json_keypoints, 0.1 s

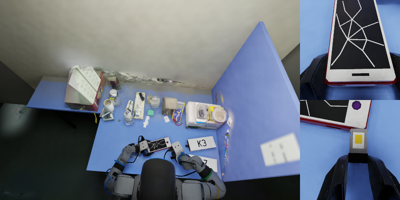R 200 -111 48, 44 26 -86, 49 -87 -1, 23. L 230 36 11, 29 -82 -48, -94 -33 0, 69. Camera 6 42 1026, 50 2 -87, 8 -100 2
{"right": {"points": [146.9, -142.3, 150.7, 189.1, -92.3, 47.8, 210.2, -129.9, 47.3]}, "left": {"points": [194.5, 135.4, 69.3, 187.8, 21.5, 11.2, 271.7, 51.4, 11.4]}}

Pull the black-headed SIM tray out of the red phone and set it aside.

{"right": {"points": [162.7, -156.7, 151.6, 202.9, -107.8, 48.3, 222.3, -134.6, 48.4]}, "left": {"points": [194.4, 135.4, 69.3, 193.1, 23.4, 11.2, 266.4, 49.5, 11.4]}}
